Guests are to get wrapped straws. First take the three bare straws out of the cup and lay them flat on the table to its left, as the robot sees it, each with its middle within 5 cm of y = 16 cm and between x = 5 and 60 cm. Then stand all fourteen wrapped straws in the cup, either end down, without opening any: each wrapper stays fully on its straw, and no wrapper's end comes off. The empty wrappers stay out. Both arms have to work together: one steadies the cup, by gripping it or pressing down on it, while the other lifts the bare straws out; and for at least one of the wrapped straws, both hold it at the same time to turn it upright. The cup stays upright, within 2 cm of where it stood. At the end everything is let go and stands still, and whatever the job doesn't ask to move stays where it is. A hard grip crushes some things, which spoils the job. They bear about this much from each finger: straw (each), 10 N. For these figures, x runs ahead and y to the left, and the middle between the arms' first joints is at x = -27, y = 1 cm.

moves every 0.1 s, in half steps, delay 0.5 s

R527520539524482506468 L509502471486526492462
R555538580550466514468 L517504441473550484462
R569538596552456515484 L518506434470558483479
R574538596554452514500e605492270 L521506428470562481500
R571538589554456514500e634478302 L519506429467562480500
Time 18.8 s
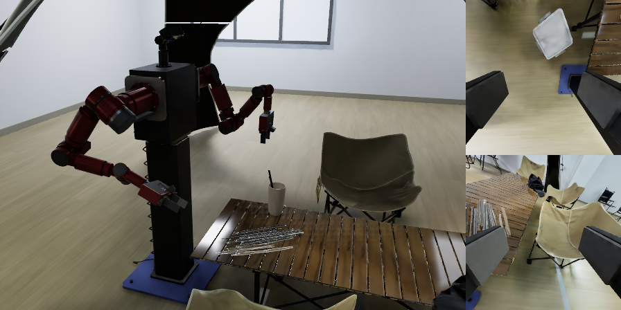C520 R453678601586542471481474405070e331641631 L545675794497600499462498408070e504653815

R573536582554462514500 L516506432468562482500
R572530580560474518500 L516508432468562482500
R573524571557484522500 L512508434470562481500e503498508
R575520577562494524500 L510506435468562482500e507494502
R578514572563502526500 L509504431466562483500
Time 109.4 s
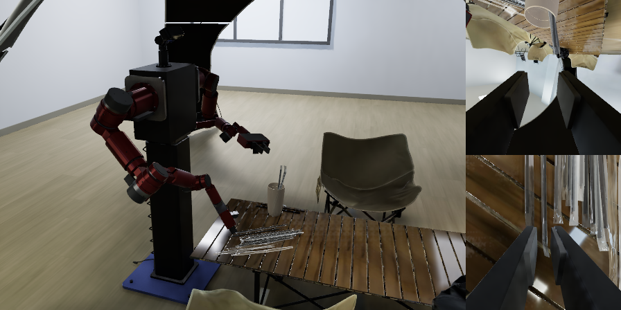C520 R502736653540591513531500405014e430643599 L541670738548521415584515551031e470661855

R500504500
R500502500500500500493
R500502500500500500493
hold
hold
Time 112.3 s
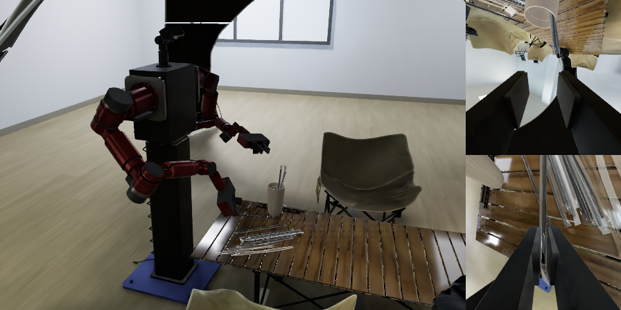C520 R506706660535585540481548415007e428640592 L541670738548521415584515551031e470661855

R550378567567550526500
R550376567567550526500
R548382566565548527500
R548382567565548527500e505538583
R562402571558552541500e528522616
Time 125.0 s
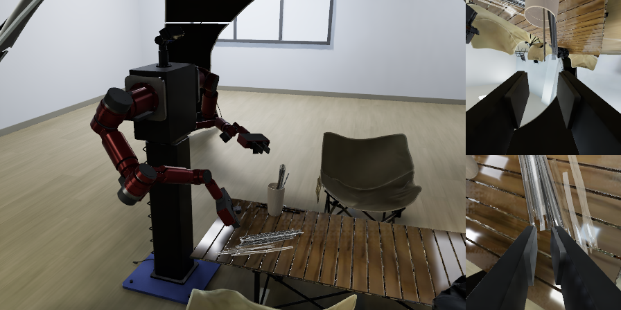C520 R502725635542590516525505403014e422639585 L541670738548521415584515551031e470661855

hold
hold
R505506502501498497500
R512510504502498493500
R528522511504500488500
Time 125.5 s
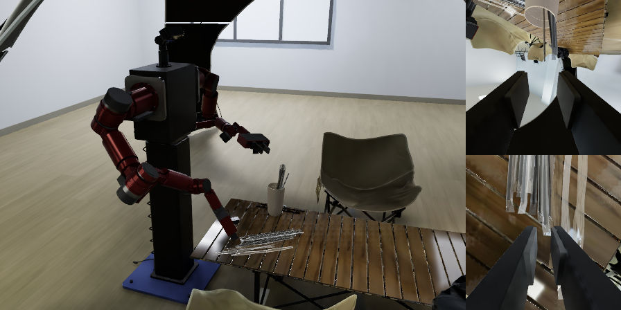C520 R501730632541591513531499405014e422639586 L541670738548521415584515551031e470661855

R540532517508500482500
R532536516505500485500
R517536511502500493500
R507522506
R501512502
R500506500
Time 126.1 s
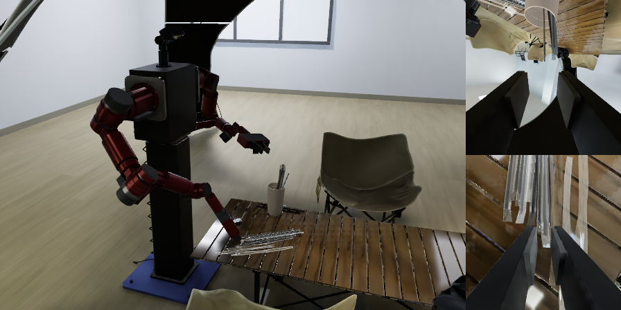C520 R507734634549585516532499405014e422642589 L541670738548521415584515551031e470661855

R499504498
R501502497501500502492
R501502497501500502492
hold
hold
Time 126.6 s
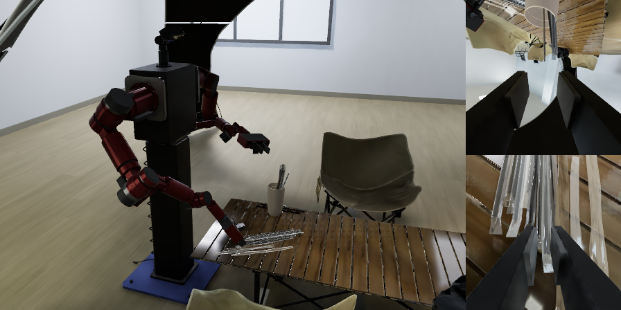C520 R510739635552584517532499405014e422646594 L541670738548521415584515551031e470661855

R500490500
R500482500
R499460498504506500500
R499442496510510503500
R496426495526526507500
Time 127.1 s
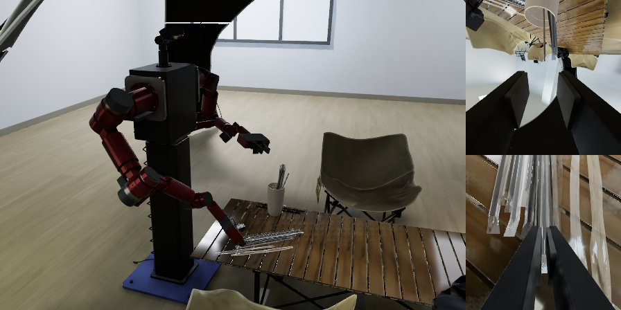C520 R510739635551584517532500405005e422645593 L541670738548521415584515551031e470661855

R492416495538542511500e468486460
R493434492531534510500e470494471
R494458496522522507500
R497480497510512503500
R499494498
